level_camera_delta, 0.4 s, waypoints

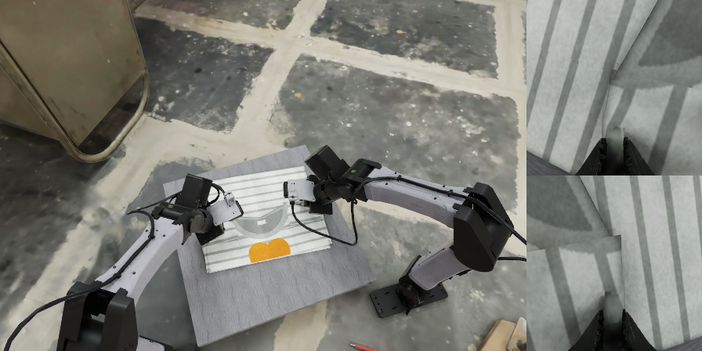R 114 832 458, -40 89 22, 0 -24 97, 11. L -127 834 396, 23 89 38, 47 24 -85, 12. Camera 939, 0 83 55, 100 0 0

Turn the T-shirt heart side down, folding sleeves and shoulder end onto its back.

R500500500500500500532 L499501498499500501532
